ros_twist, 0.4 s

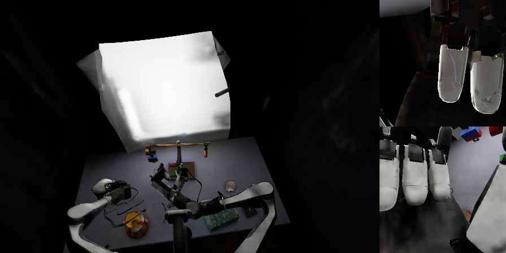R 422 40 324, 85 -21 -48, -24 -97 0, 66, tips 41 113 69, 43 20 77, 27 72 3, 40 72 -13, 54 69 -27. L 441 423 44, 29 3 -96, 27 96 11, 52, tips 29 -102 69, 26 -24 72, 28 -67 7, 43 -64 -4, 59 -60 -15. Camera -71 -33 1175, 65 -4 -76, -9 -100 -3

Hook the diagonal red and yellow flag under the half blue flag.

right_twist: {linear: {x: 0.000, y: 0.000, z: 0.000}, angular: {x: 0.00, y: 0.00, z: 0.00}}
right_gripper: {position: 0.071}
right_thumb: {thumb_x: 0.000, thumb_y: 0.000, thumb_z: 0.000}
right_index: {index_x: 0.000, index_y: 0.000, index_z: 0.000}
right_middle: {middle_x: 0.000, middle_y: 0.000, middle_z: 0.000}
right_ring: {ring_x: 0.000, ring_y: 0.000, ring_z: 0.000}
right_little: {little_x: 0.000, little_y: 0.000, little_z: 0.000}
left_twist: {linear: {x: 0.083, y: -0.014, z: 0.025}, angular: {x: 0.41, y: -0.09, z: -0.54}}
left_gripper: {position: 0.034}
left_thumb: {thumb_x: 0.000, thumb_y: 0.000, thumb_z: 0.000}
left_index: {index_x: 0.000, index_y: 0.000, index_z: 0.000}
left_middle: {middle_x: 0.000, middle_y: 0.000, middle_z: 0.000}
left_ring: {ring_x: 0.000, ring_y: 0.000, ring_z: 0.000}
left_little: {little_x: 0.000, little_y: 0.000, little_z: 0.000}
